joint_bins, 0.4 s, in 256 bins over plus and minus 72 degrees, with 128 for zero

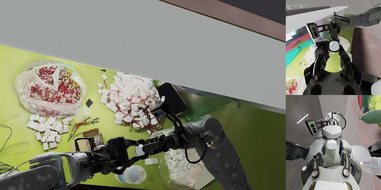R joints -39 -44 35 -89 62 -3 75, 336 -43 328, -32 94 9, -3 8 -100, 46. L joints 46 -33 -26 -127 37 -8 -1, 330 -27 329, 32 -94 -8, -95 -32 0, 29. Camera 267 239 1067, 28 -34 -90, 5 -93 37

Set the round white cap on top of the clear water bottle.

130 130 124 128 130 125 127 0 128 128 128 128 128 128 128 0
